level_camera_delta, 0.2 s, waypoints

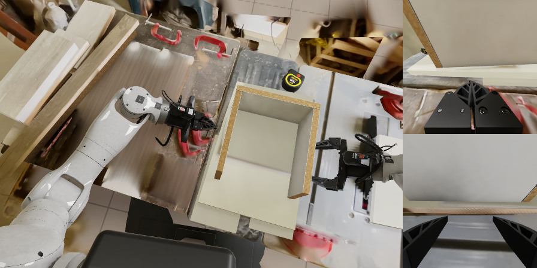R 340 787 186, -82 53 21, 25 0 97, 89. L 39 785 305, 89 44 -10, -17 11 -98, 0. Camera 801, 0 94 34, 100 0 0

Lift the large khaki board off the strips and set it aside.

R497504500500500500500 L505504498500500500500
